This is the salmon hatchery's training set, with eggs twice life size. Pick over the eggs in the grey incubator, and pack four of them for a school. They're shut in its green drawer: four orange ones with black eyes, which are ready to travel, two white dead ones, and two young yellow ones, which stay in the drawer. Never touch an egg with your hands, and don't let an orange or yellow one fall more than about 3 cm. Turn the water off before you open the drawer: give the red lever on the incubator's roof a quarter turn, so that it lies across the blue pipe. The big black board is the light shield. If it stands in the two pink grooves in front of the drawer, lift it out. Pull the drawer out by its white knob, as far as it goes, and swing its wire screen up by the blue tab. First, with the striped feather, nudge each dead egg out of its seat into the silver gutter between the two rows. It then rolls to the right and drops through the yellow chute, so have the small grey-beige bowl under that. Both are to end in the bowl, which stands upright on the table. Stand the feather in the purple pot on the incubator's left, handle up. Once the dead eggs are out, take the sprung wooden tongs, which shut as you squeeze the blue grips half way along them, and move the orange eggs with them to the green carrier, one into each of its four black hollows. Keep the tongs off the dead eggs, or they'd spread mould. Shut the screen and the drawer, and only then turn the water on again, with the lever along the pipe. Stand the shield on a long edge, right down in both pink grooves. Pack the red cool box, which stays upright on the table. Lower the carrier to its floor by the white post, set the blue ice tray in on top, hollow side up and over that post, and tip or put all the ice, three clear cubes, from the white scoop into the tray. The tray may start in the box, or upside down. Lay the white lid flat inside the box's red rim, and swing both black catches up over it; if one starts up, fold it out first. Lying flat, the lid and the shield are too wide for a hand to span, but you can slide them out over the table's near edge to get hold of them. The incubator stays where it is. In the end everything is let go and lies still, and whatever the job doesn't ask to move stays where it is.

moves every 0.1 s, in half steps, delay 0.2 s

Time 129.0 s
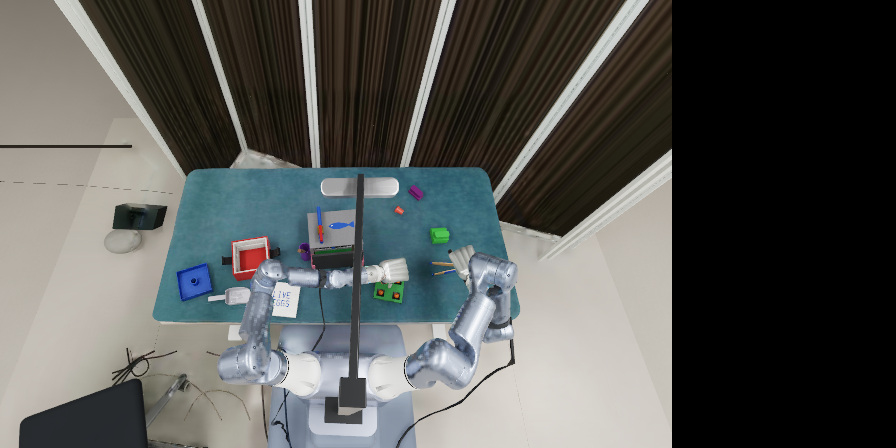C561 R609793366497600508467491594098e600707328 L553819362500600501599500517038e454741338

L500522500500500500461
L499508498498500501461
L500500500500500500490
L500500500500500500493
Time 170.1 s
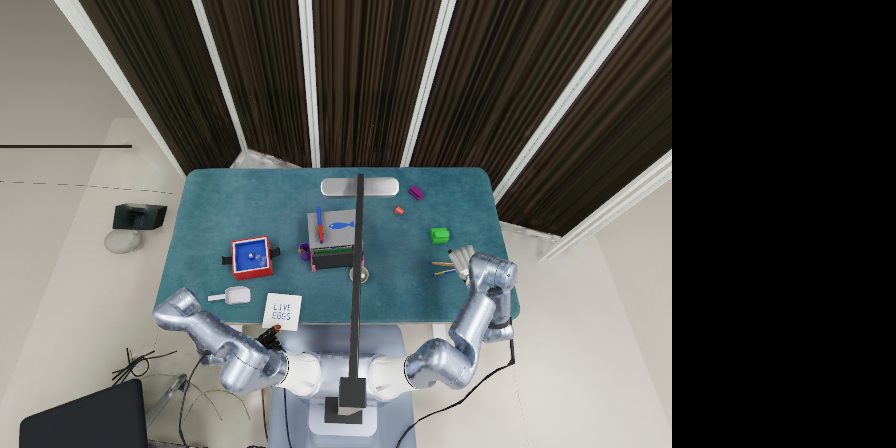C561 R609793366497600508467491594100e600707328 L450835324559507580496600495008e400731315

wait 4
L502478499
L502456499
L489440517500496500496
L477436534500490500496
L467438555501488502496
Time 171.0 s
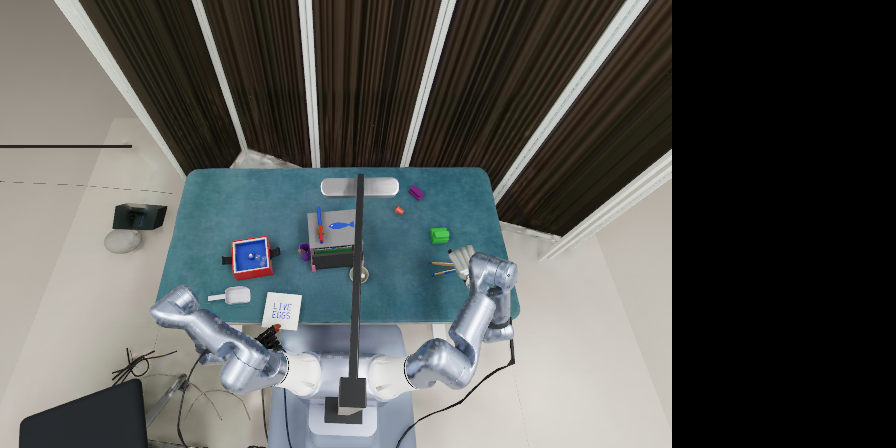C561 R609793366497600508467491594100e600707328 L449828325558507581496600494008e400724316

L460444567500486500496
L458454575500488500496
L462462571500492500496
L460468572498494501496
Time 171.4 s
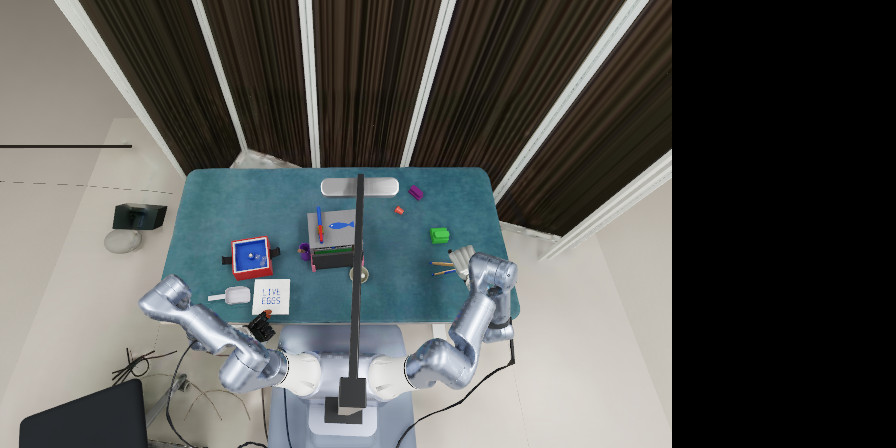C561 R609793366497600508467491594100e600707328 L441817338547509588498600491008e400709317

L461472574496496500496
L461476574495498498496
L481484546
L483484547495506498496
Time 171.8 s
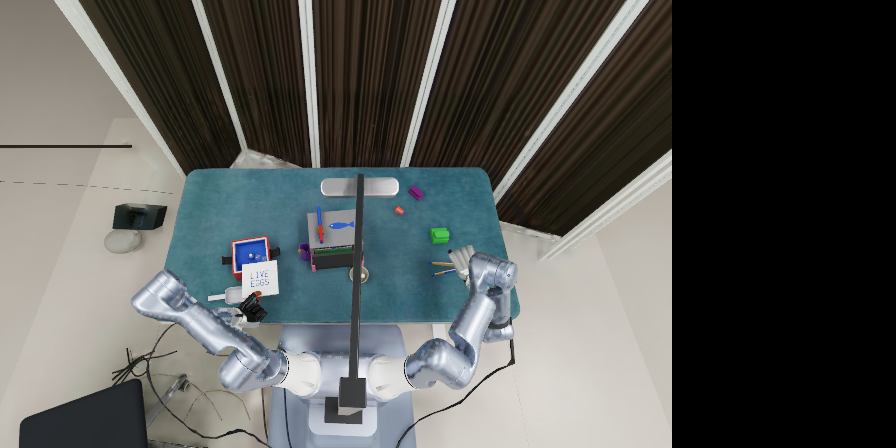C561 R609793366497600508467491594100e600707328 L431812353537512592501599487008e404699317

L466484565488492495496
L465476581491500496496
L487488540494504496496
L504496507499508498496
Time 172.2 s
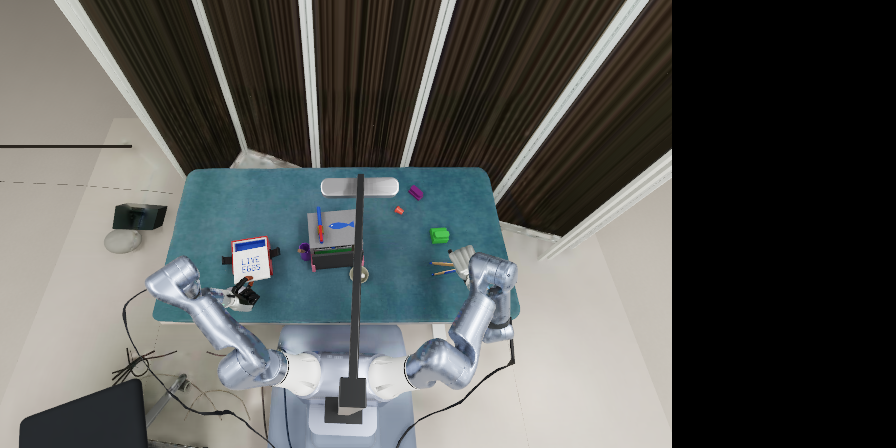C561 R609793366497600508467491594100e600707328 L424809366533517593505598481008e412697324

L508502494
hold
hold
hold
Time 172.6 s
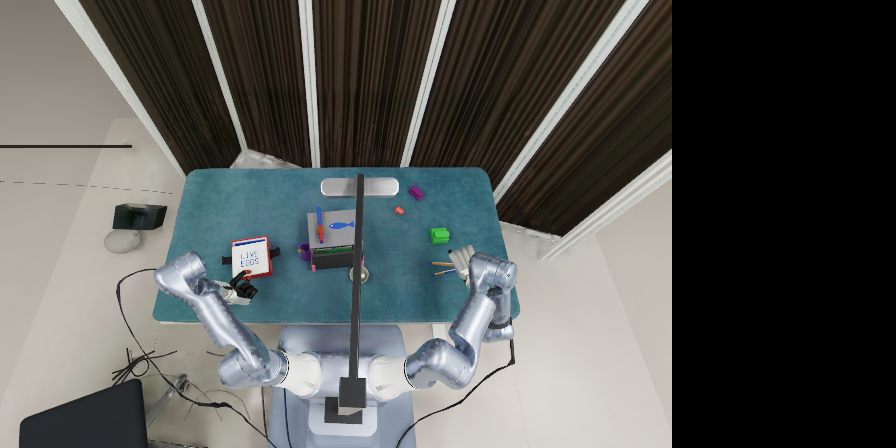C561 R609793366497600508467491594100e600707328 L424809367536517592505598480008e414698327

L500514500497502499496
L500528500496502497496
L499530498
L498524496
L496510497
L494504496
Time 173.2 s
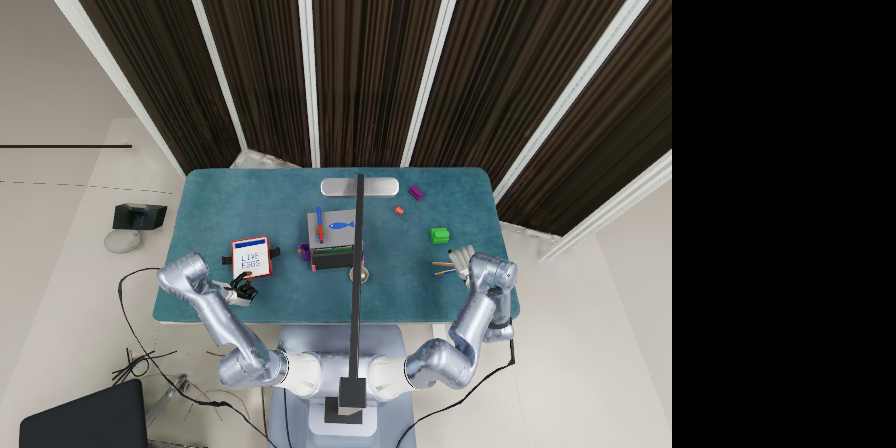C561 R609793366497600508467491594100e600707328 L424814367537518591505598479008e414702328

L494504496499500503496
L494506496500500504496
L496510497502500508496
L498512496501500511496
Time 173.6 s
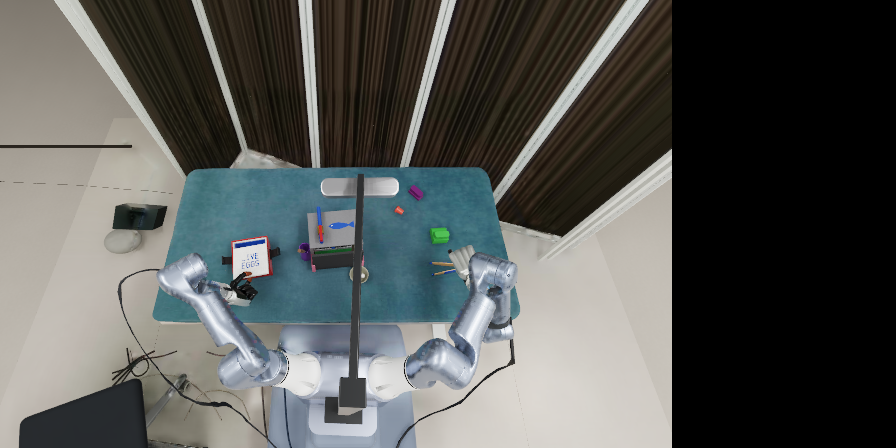C561 R609793366497600508467491594100e600707328 L423814367538518591504598479008e413703328

L496512497504498507496
L499514498508498503496
L498510496504498500496
L498504496
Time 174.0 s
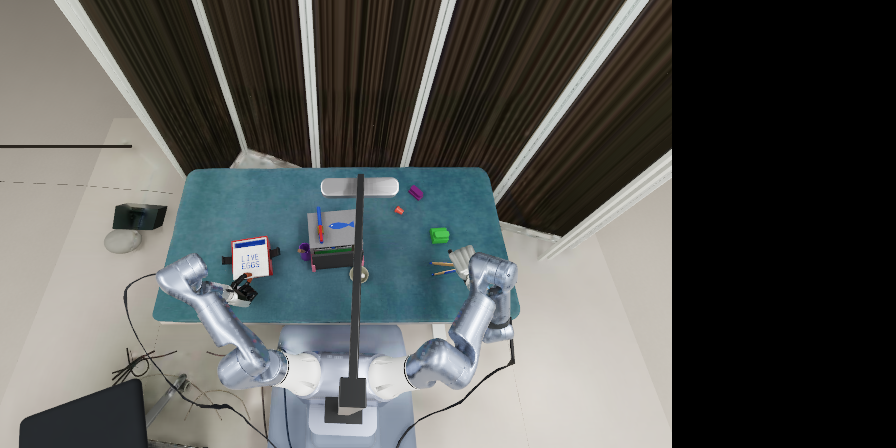C561 R609793366497600508467491594100e600707328 L423816367537516591499599483008e413703327

L498502496500498500528
L498502496500498500528
L498504496498498501518
L501500497498500501506
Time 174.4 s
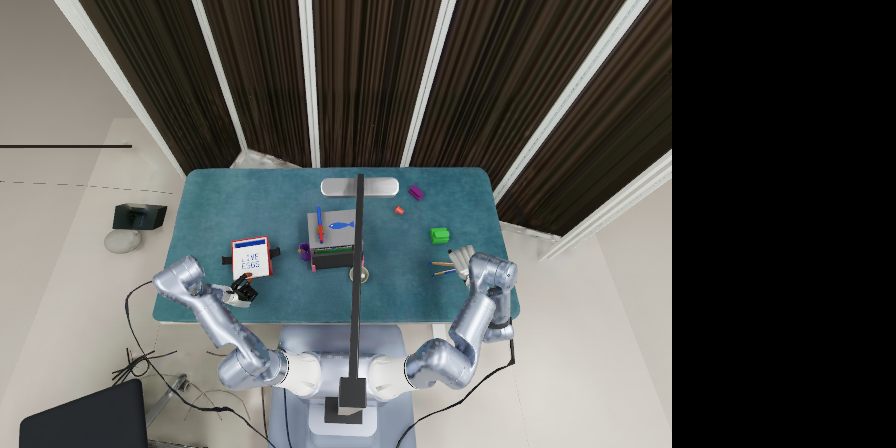C561 R609793366497600508467491594100e600707328 L423817367536515592500599484024e411703326

L502500499
hold
hold
hold
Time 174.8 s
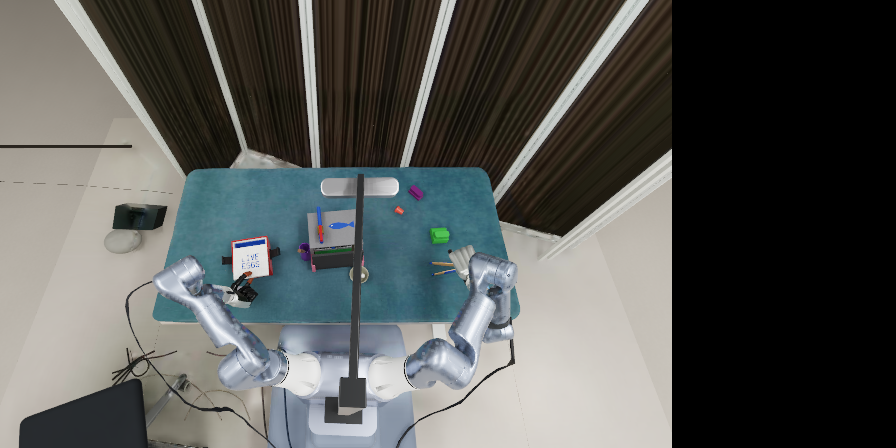C561 R609793366497600508467491594100e600707328 L423817367536516592499599483026e412703327

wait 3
L501500484488502508500
L501500470476502515500
L505500466472506519500
L505500466470506520500
L507504474468506516500
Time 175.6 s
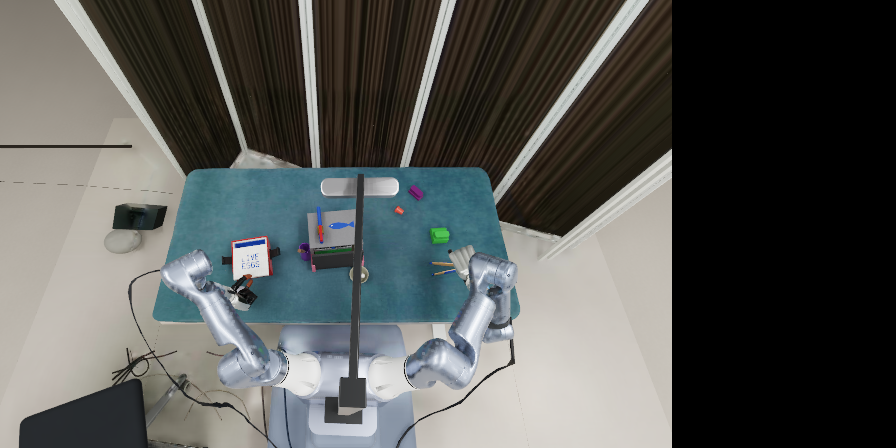C561 R609793366497600508467491594100e600707328 L422817363533531589491595470026e421700331

L505506484467506515500
L504510494469506514500
L504510495468506512500
L501506511481506507500
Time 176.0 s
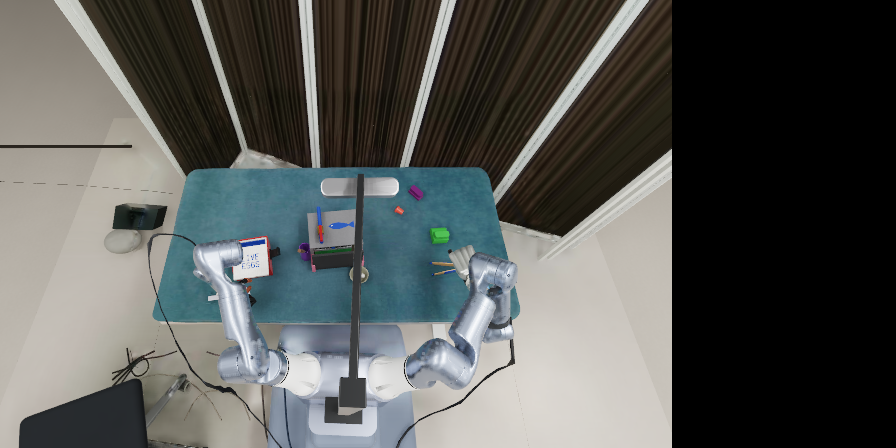C561 R609793366497600508467491594100e600707328 L422819359529554579482584449026e437701338

L501502524494506501500
L494500532
L492500533
L493500526
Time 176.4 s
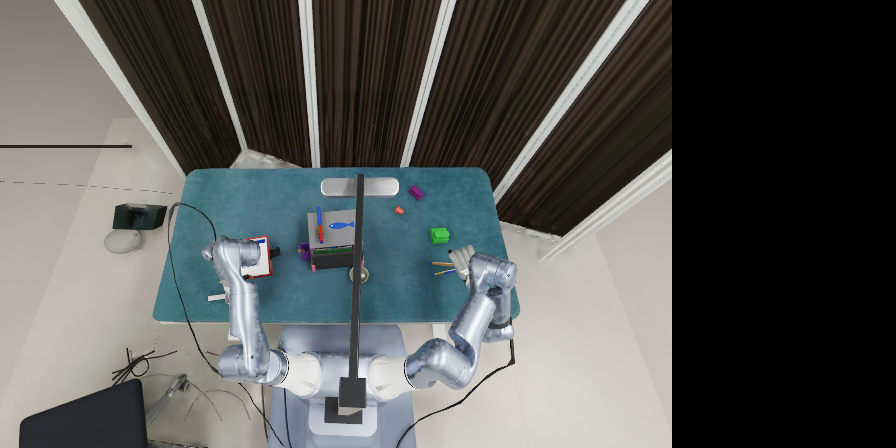C561 R609793366497600508467491594100e600707328 L422819364529561574478579443026e443706340

L495502521
L495502516
L495502516
L497502508
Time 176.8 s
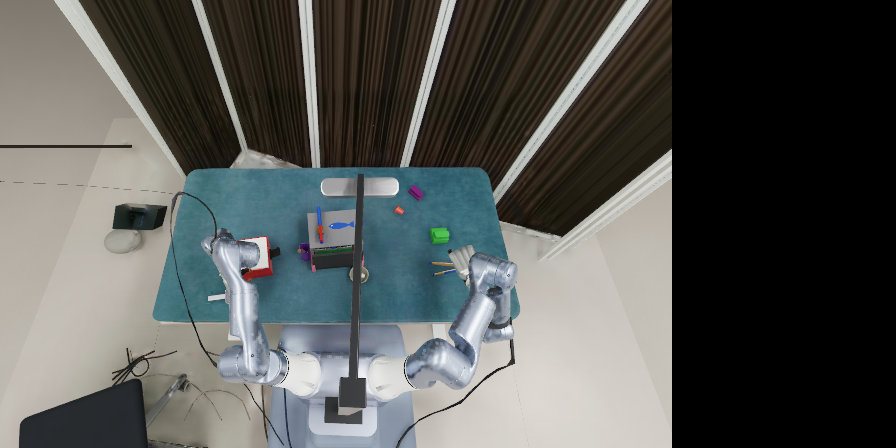C561 R609793366497600508467491594100e600707328 L421819369529561574478579443026e442709341

L498502505
L501496493
L502492481
L502492486
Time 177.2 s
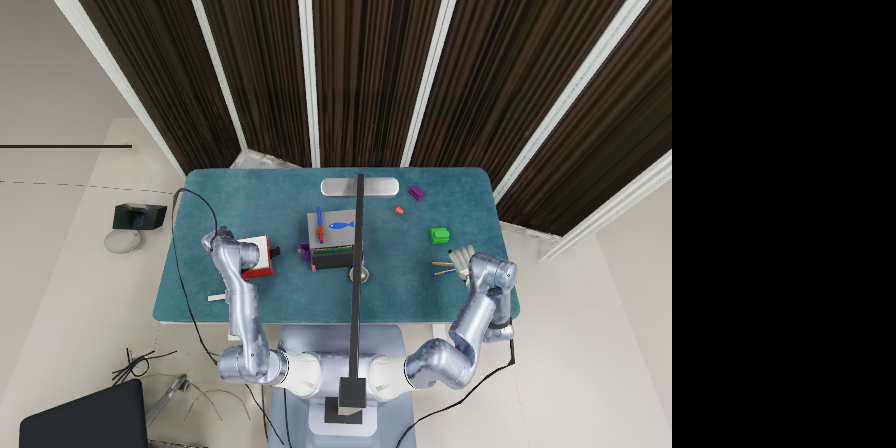C561 R609793366497600508467491594100e600707328 L421819369530562573478579443026e442709341

hold
L500498504
hold
hold
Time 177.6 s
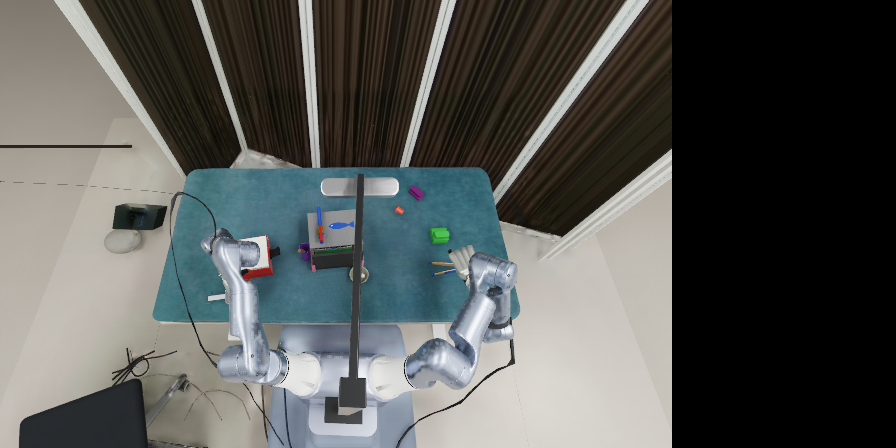C561 R609793366497600508467491594101e600707328 L421818367529562573478579443026e443707340

L513490491504494498500
L526478480505490497500
L555478501509480495530
L575482533512474496530
L588490554513476495540
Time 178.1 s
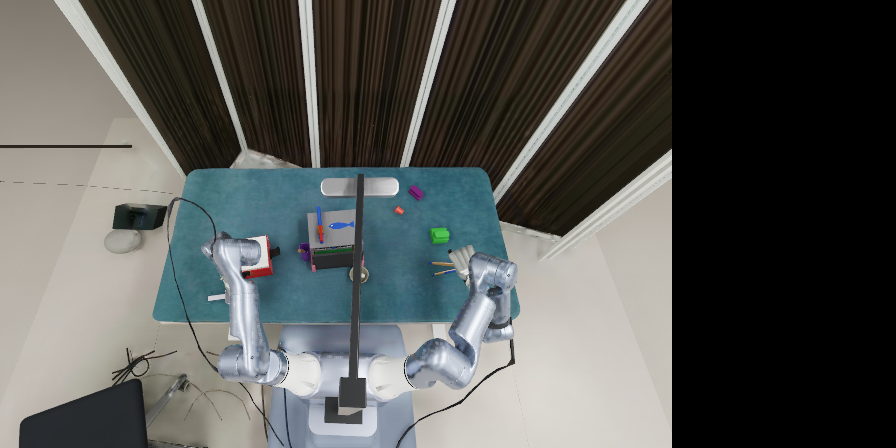C561 R609793366497600508467491594101e600707328 L426816365524559577483581443039e447703340

L583496561513478495532
L571500569514480497537
L561500576515482499525
L544500586516484501512
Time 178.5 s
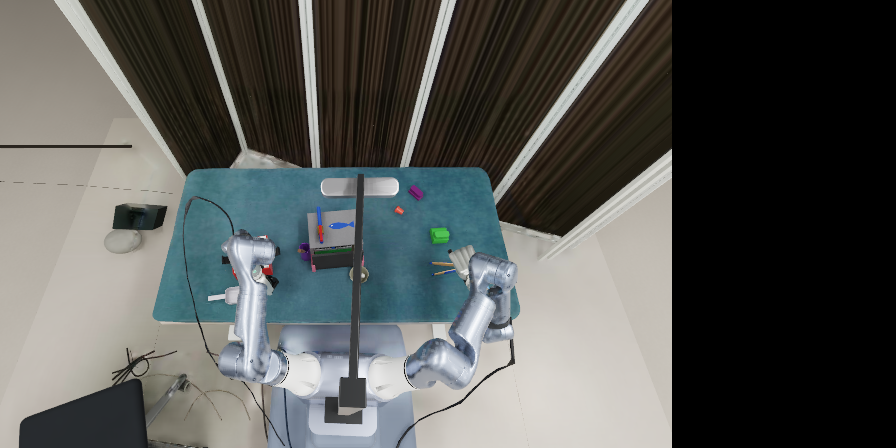C561 R609793366497600508467491594101e600707328 L442814377510551585495586449090e456700339

L534500588516486501500
L512500572512492501500
L499500555
L487488527
